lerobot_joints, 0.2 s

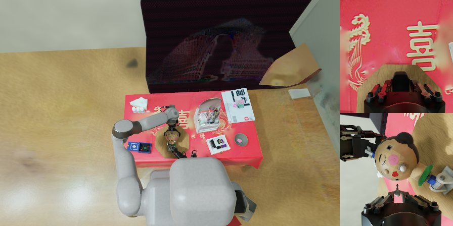R joints -73 64 -15 100 103 9 5, 372 56 153, 73 56 -39, -33 -22 -92, 15. L joints -16 -75 78 -72 -149 26 -55, 538 19 156, 15 -2 -99, -7 -100 1, 38. Camera 37 33 1491, 41 0 -91, -3 -100 -2
{"right_j1.pos": -73.5, "right_j2.pos": 63.9, "right_j3.pos": -15.1, "right_j4.pos": 100.0, "right_j5.pos": 102.5, "right_j6.pos": 9.3, "right_j7.pos": 4.9, "right_grip.pos": 18, "left_j1.pos": -15.8, "left_j2.pos": -74.6, "left_j3.pos": 78.4, "left_j4.pos": -71.5, "left_j5.pos": -148.7, "left_j6.pos": 25.9, "left_j7.pos": -54.9, "left_grip.pos": 43}

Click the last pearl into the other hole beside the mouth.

{"right_j1.pos": -73.1, "right_j2.pos": 64.0, "right_j3.pos": -14.9, "right_j4.pos": 99.6, "right_j5.pos": 102.7, "right_j6.pos": 9.1, "right_j7.pos": 4.9, "right_grip.pos": 10, "left_j1.pos": -14.7, "left_j2.pos": -74.3, "left_j3.pos": 76.6, "left_j4.pos": -71.5, "left_j5.pos": -147.6, "left_j6.pos": 26.6, "left_j7.pos": -55.9, "left_grip.pos": 36}
